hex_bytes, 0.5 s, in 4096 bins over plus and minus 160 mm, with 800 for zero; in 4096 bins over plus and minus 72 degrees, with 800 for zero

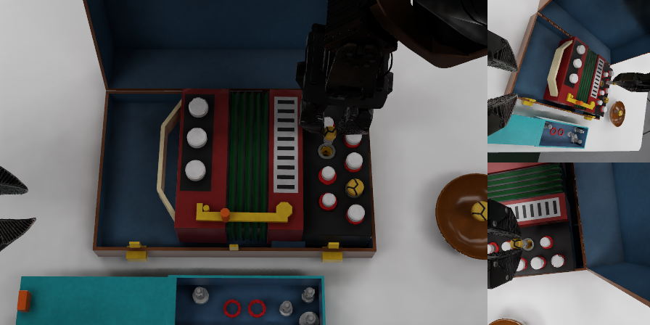R 89 750 327, 0 100 0, 99 0 -12, 14. L -237 706 223, 70 68 22, 31 0 -95, 30. Camera 861, -1 93 36, 100 1 0

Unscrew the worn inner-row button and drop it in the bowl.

6F3AD379D7FF7FE986FFF800800800800800800AED
